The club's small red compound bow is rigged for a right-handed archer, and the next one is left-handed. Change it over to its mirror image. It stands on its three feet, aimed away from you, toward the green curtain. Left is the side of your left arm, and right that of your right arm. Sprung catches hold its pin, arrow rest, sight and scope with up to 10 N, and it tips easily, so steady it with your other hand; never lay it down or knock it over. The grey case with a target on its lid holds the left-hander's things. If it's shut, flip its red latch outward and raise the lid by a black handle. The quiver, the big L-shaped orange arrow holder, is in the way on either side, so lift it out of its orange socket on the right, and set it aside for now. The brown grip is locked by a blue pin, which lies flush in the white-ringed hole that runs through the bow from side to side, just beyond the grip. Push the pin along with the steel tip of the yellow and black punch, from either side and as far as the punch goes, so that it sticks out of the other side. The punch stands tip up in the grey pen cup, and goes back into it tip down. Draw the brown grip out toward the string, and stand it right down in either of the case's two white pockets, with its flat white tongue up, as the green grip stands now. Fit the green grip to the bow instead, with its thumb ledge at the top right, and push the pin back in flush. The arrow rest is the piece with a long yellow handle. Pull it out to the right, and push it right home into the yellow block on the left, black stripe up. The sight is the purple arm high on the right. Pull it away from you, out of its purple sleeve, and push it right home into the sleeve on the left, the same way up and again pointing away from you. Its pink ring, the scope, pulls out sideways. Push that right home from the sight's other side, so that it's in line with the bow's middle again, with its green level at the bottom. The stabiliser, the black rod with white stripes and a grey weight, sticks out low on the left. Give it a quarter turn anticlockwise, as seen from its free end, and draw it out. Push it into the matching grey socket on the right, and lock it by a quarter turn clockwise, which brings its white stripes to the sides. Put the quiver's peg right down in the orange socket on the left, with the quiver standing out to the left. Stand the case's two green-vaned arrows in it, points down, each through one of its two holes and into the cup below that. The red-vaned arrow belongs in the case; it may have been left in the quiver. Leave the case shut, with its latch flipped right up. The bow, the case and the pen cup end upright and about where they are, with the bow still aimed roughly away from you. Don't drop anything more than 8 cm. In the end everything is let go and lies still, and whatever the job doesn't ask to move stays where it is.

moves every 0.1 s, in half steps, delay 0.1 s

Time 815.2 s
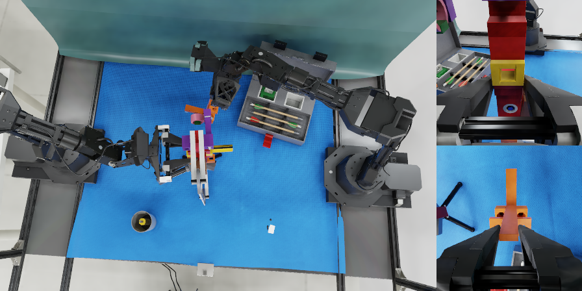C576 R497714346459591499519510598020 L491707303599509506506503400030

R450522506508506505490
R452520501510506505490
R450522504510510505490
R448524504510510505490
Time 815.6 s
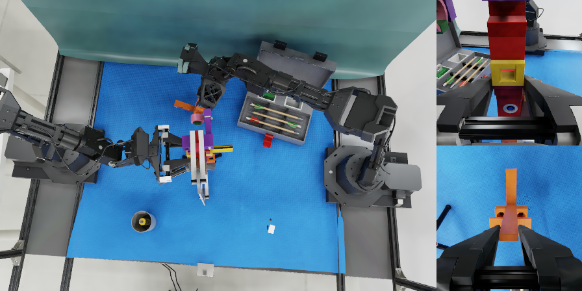C576 R488720349457590506526506596020 L491707303599509506506503400030

R454518501510508505490
R464510499508506505490
R474510500506502504490
R482510497506500504490
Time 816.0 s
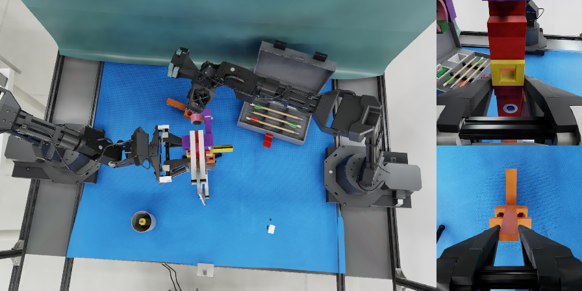C576 R481725350457589513532502595020 L491707303599509506506503400030

R488508497504500504490
R490506497
R493506492
R497512492
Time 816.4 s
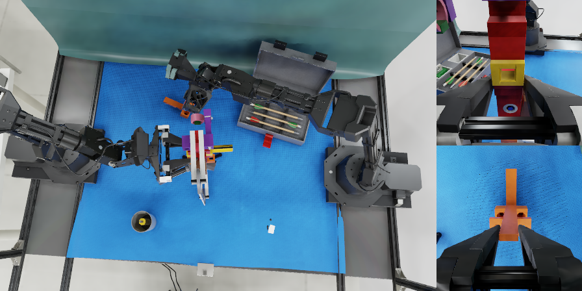C576 R479728351455588515533501594020 L491707303599509506506503400030

R497510490
R499514490
R501510488
R501508490
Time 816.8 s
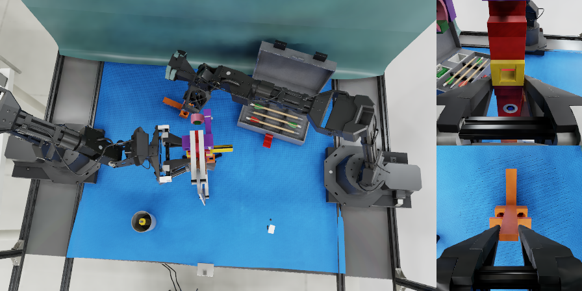C576 R479729351455588515533501594020 L491707303599509506506503400030

R501504488
R503502490
R503502490
R503502490
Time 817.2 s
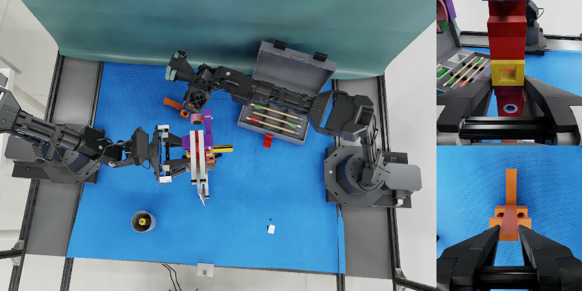C576 R479730351455588515533501594020 L491707303599509506506503400030

R501498490
R502496494
R502494494
R502494494
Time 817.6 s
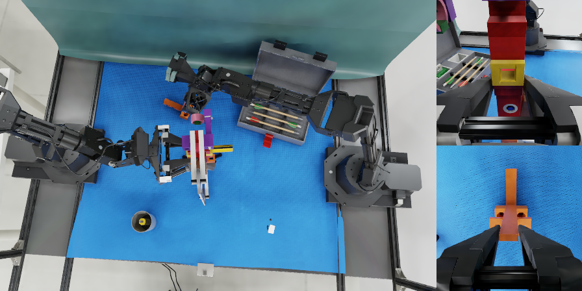C576 R479730351455588515533501594020 L491707303599509506506503400030

R500496494
R500496496
hold
hold
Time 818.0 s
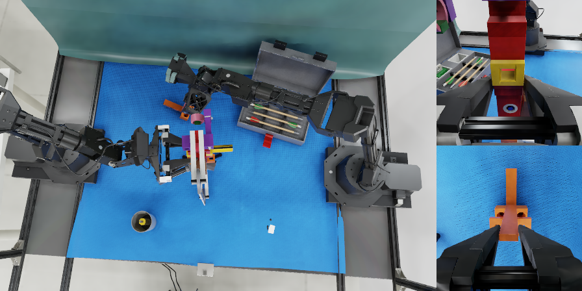C576 R479730350455588515533501595020 L491707303599509506506503400030

R500496502
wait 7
R500496502
hold
R498496502
R498498502502502502524 L500500500500500500521
R498498502502502500524 L500500500500500500521
R500498502500502500519 L500500500500500500517
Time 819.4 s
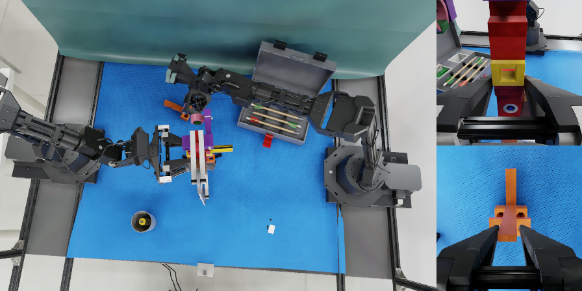C576 R479730350455588515533500595031 L491707303599509507506503400040

hold
hold
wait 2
R500496500 L480498499
R504490498 L460496497
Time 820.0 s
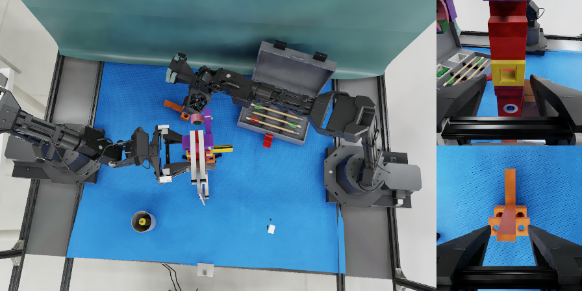C576 R479730350456588515533500594042 L490707303599509507507503400049

R506480498 L435498489500502502500
R510472497 L420500482500504506500
R510478497 L437502487500504506500
R512482499 L446518472501506514500
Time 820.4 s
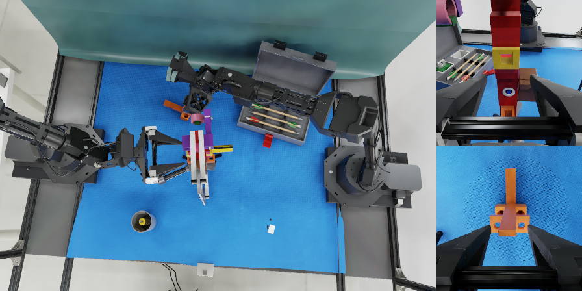C576 R480727349455588515533501594042 L481705301599510506506503400049

R514484499 L447534458502508522500
R514486499 L450534451502510522500
R516486501502500498500 L452536447500512526500
R520492503 L450540447500512528500
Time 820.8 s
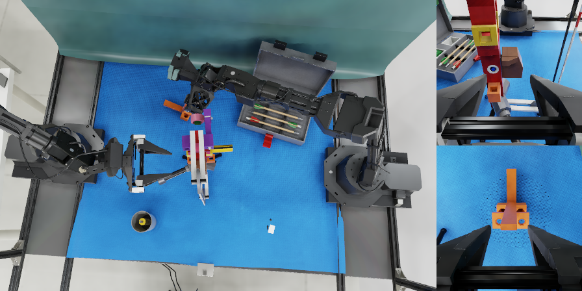C576 R481724349455588515533500594042 L473709294598520502501505400049

R520492503500498498500 L452542447500512528500
R520496505500498498500 L450542442500512528476
R523500506500496496500 L450540442500512528476
R523502510 L449536440500512528487
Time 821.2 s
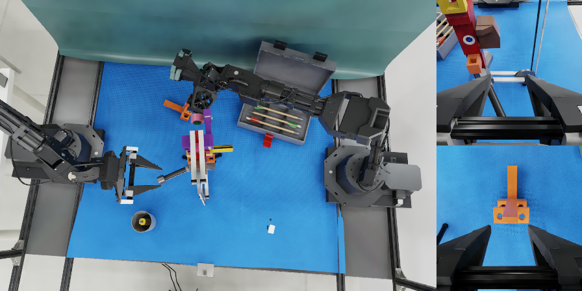C576 R483722348455588515532500595042 L465716285593536496493506400033

R525502514502498494500 L451532437500512526500
R527504514502498494500 L451530437498512528500
R529506514502496494500 L451532435500512528500
R521508513 L467524456499508520500
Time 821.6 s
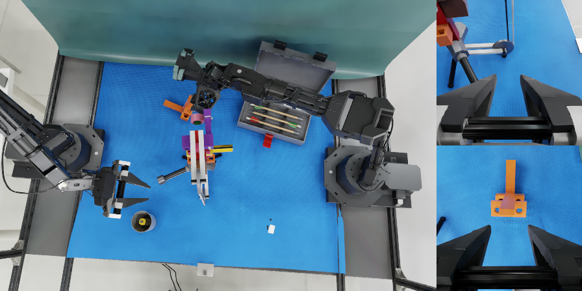C576 R486721348457589514529499596042 L456722275586551490485505401026

R521506513500498496500 L469524456501510518500
R523510512500498494500 L469526456501510520500
R523508512502496496500 L464526452501512520500
R523508512 L469522454501510518500
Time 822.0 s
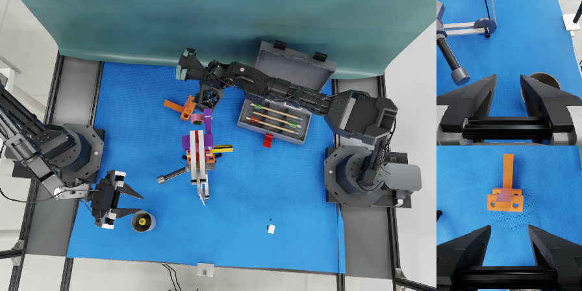C576 R488721349458590514527498596042 L450726268578560486480504402026

R519506513500498496500 L477518466501508514500
R517506513 L482514471501506510500
R517508511 L484512475501506508500
R515506511502500498500 L484510475501506508500
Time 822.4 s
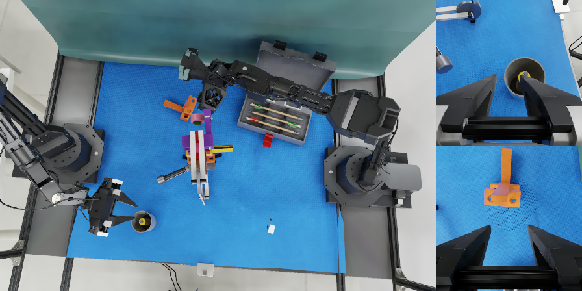C576 R490722349459590514526497597042 L446729263573567484477502403026

R513506509 L486510479501506508500
R513508511502498496500 L489508481500506506500
R513508511 L489510481500506506500
R515508511 L488508477500506506500
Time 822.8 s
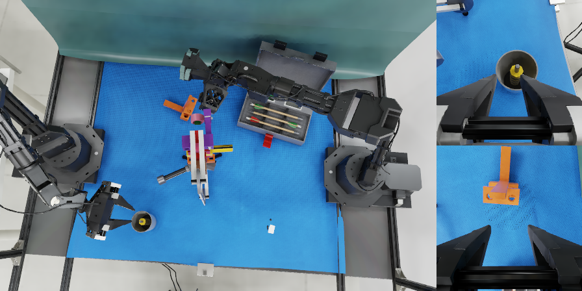C576 R491722349459590514525497597042 L444731261570569483475502403026

R513506511 L493506480500506504500
R511506511 L495504486
R511506509 L497502490
R511506511 L499502492
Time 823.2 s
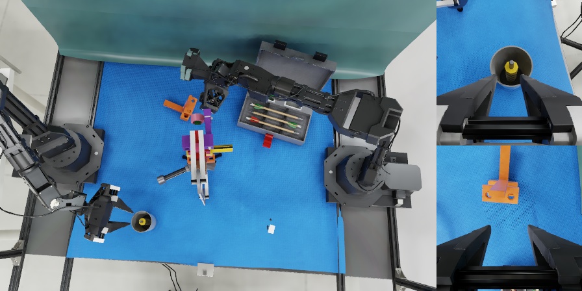C576 R492722350460590514525496597042 L443732259568571483474502403026

R511506509 L499502492
R507506508 L499500490
R504504504 L499500492
hold
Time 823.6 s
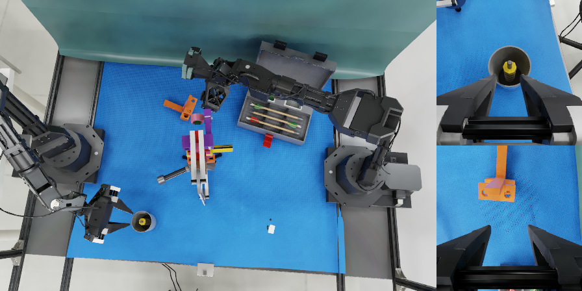C576 R493722351460591514525496597042 L443732258568571482473501404026

hold
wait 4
L508508497
L516516497
L526526496
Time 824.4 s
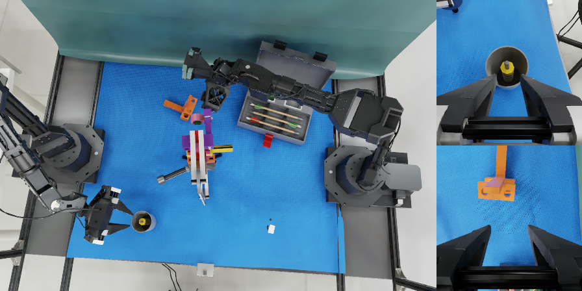C576 R493723351460591514525496597042 L443733257568571481471502404026

L534532500
L534530502
L530524500
L518514503
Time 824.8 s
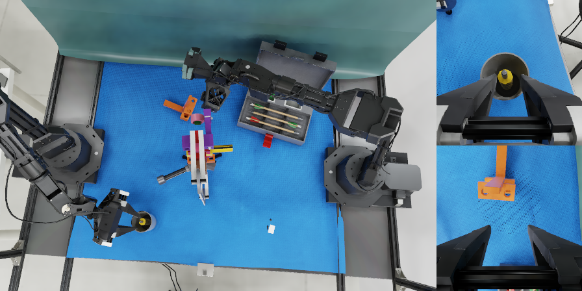C576 R493723351460591514525496597042 L448738256568571481471502404026

L510506505
L506502506
L504500506
L505500508
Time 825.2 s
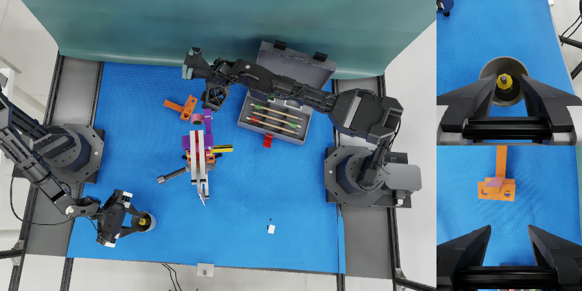C576 R493723351460591514525496597042 L449739255568571480470503405026

L504500506
L504500506500496500474
L502500504502498500474
L502500504502498500487
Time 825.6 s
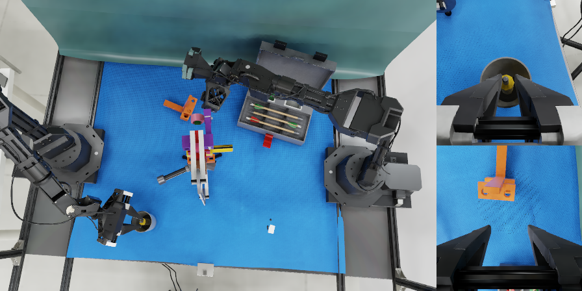C576 R493723351460591514525496597042 L449739256568571481472502404010

L500500500500500500494
L500500502500500500494
L500500500500500500495
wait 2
L500484500
L500468500
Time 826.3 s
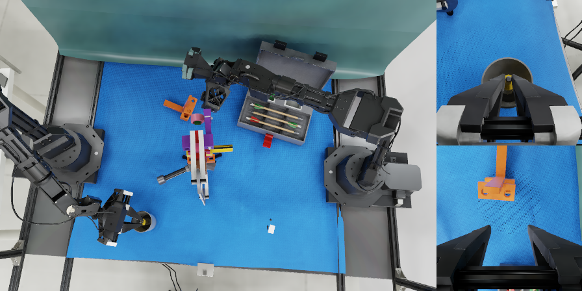C576 R493723351460591514525496597042 L450739256568571482472502404006

L500444498
L500426498
L500418498
L500416498
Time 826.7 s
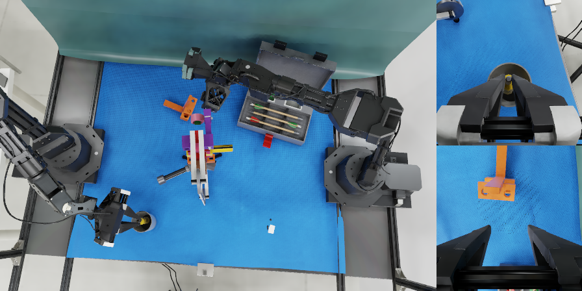C576 R493723351460591514525496597042 L450731257568572483472504404006

L500416498
L500416498
L500428498
L500440496
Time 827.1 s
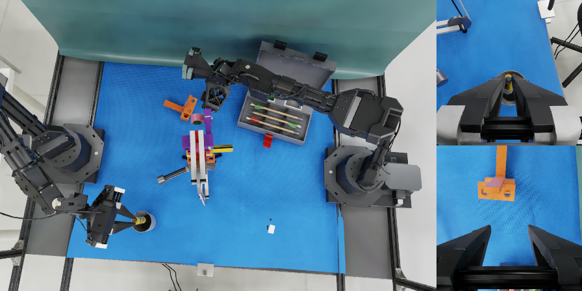C576 R493723351460591514525496597042 L450718257567572483472504404006

L500460498
L500476498
L500484496
L502488496
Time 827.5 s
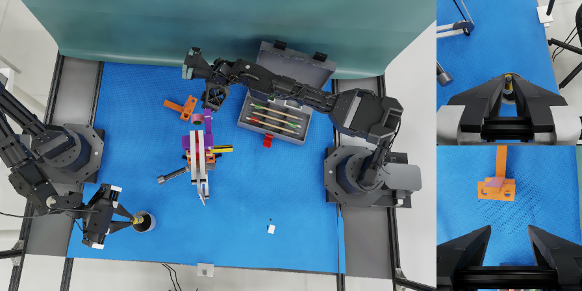C576 R493723351460591514525496597042 L449713257567572484473503404006

L502488496
L502490496
L502490498
L500494498
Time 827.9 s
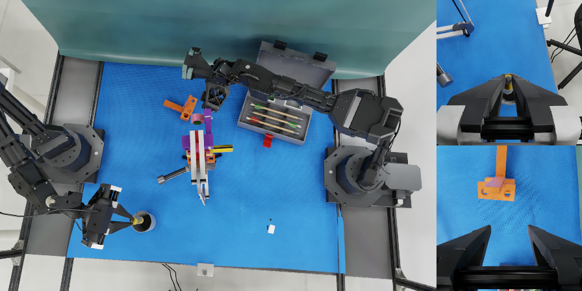C576 R493723351460591514525496597042 L450712257567572483473503404006

L500496498
hold
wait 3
R502484494492504503500 L503498508502498496494
R505470488484510505500 L503496518501498492495
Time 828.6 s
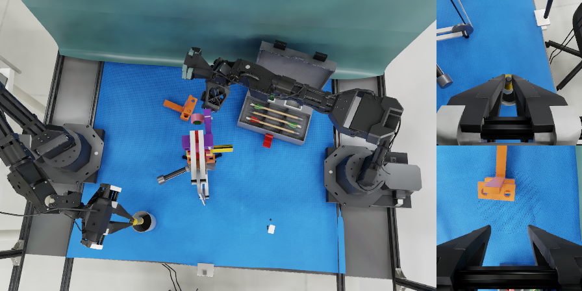C576 R493723350461591514525497597042 L450711256568571482473502404006

R509448483475516510500 L506494532501494488494
R509432481469522512500 L507498544503492486495
R505430484465524515500 L512502551505488484495
R503436484463524515500 L512502557507488481495
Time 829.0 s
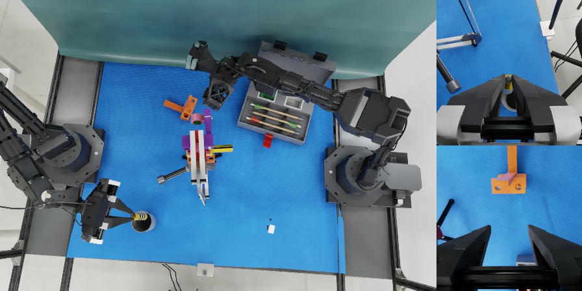C576 R495716347458591503534512593042 L451708261574565484476504403006

R503448486463522513500 L514504559507488481495
R501456488463522511500 L514504559507488481495
R499464490461522511500 L514506559509488481495
R497468492461522511500 L514508559509488481495
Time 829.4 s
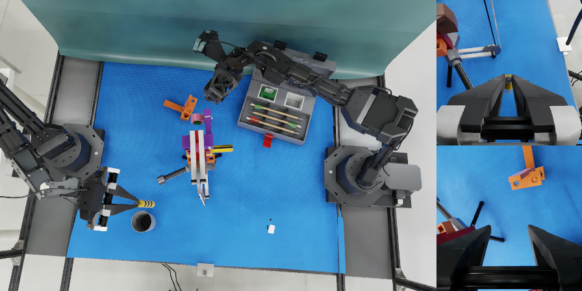C576 R497709345452587489545535582042 L454706269583556490483507402006

R498474494461522511500 L514508559509488481495
R498478494461522511500 L516510559509486481495
R498484494461522509500 L516512559509488481495
R502490494458520507500 L516512559509488481495
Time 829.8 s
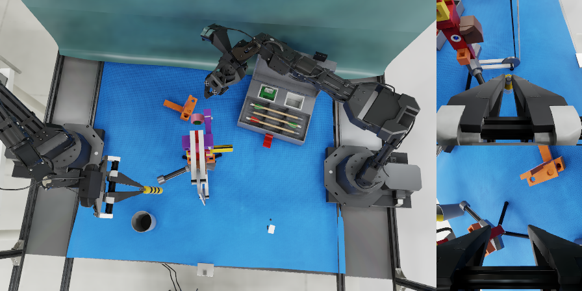C576 R496705344445580476553555565042 L457705278589545497491511401006

R501496492458520507500 L514512557509488481495
R502500494458520507500 L512512557509488481495
R500502494458520505500 L512512557511488481494
R500500494456520505500 L510510559511488481495
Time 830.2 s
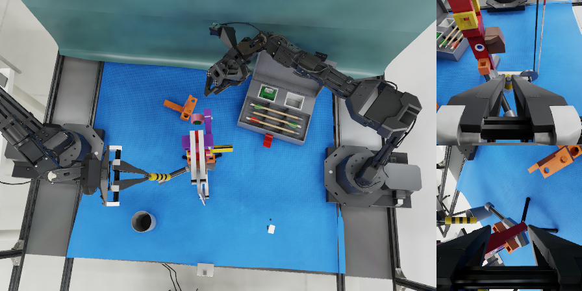C576 R497703343438570466557571542042 L460704287594533503499513401006

R500502496456520505500 L508510560511488481495
R500504498456520505500 L508508560511488481495
R498504498456522505500 L507506562511488483495
R496506496456520503500 L505506562511486483495
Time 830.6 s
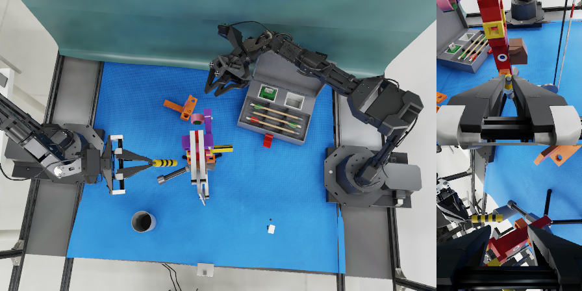C576 R497702343430559459558580517042 L462703296597521510507515401006

R496504498456520503500 L502502560509486483495
R496504498456520505500 L502502558509488483495
R498506500454522505500 L502502560509488483495
R496504502454522503500 L500502560509488483495
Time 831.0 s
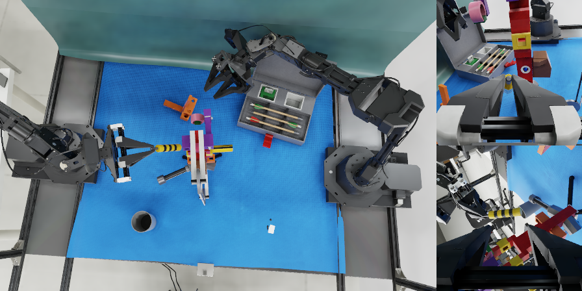C576 R497702343423546455556582490042 L463700305598508517516516403006

R496500504456520503500 L500500560509486483495
R496500502456520505500 L500500558511486485495
R494502504456522505500 L502500556511488485495
R494502502456522505500 L504500558509488485495
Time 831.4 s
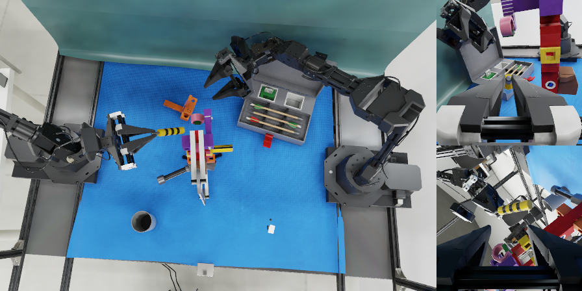C576 R496701344417533456550578462042 L463697315597495525525516405006

R492500505456520505500 L506500558507488485495
R492502507456520505500 L506502558507488485495
R493504509456520505500 L512502555507490483494
R493510511456522505500 L516504555507490483495
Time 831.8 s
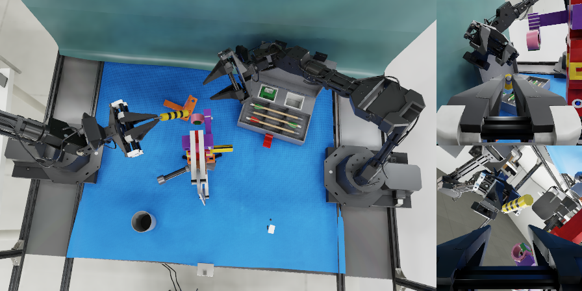C576 R495701345410520460542567439042 L465694325594483531533515407006

R491516511456522505500 L522504553507490481495
R489522511456520505500 L528502552505492480494
R488528507462516505500 L525504542503494484495
R488530503468512502500 L521506537501494486495
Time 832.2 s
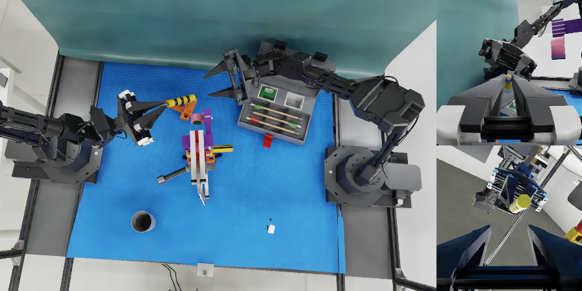C576 R495701348405508470529552420042 L469693333589471535540514409006

R475528494478506500500 L511508519501498492495
R465522487486502499500 L503508510
R471522484492498499500 L498506504
R469514486 L496506504
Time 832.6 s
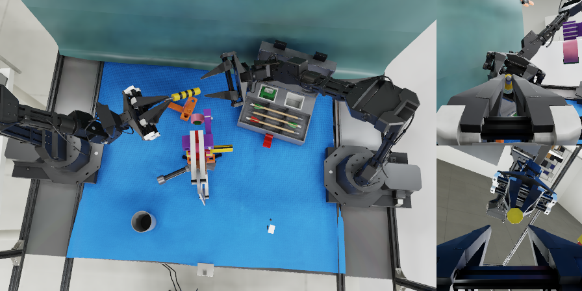C576 R492703348403504475525544414042 L471693336587466535541514410006

R469510492 L496508502
R469508490 L496508502
R471510488 L496506502
R475510490 L496506502
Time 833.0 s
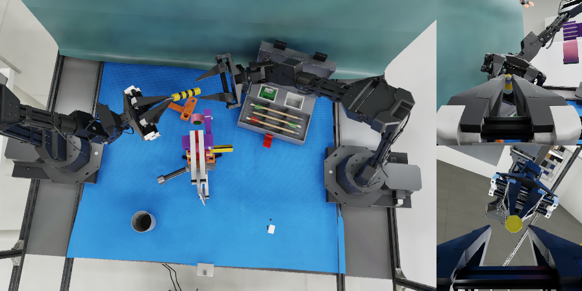C576 R489704347403505475525544414042 L471693337587466535541513410006

R475510492 L498506502
R475510492 L498506500
R475510490
R479508491
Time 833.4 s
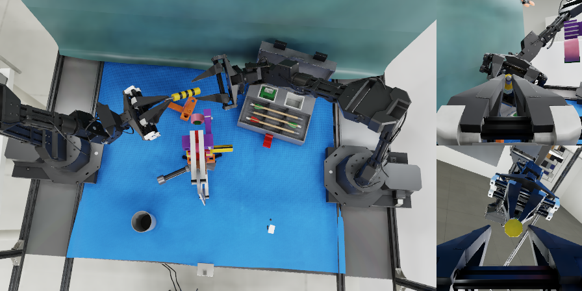C576 R486704346403505475525544414042 L471694337587466536542513410006

R485508491
R489508493
R490508495
R490508495
R490508495
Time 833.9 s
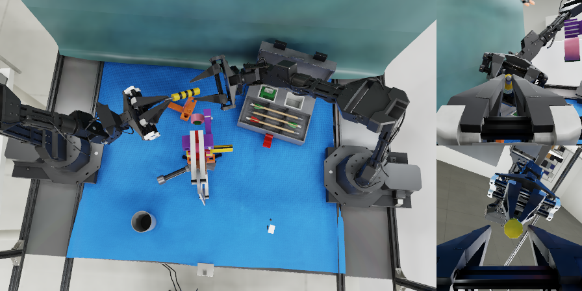C576 R485704346403504475525544413042 L471694337587467536542513410006

R494506494
R496504496
R498502496
hold
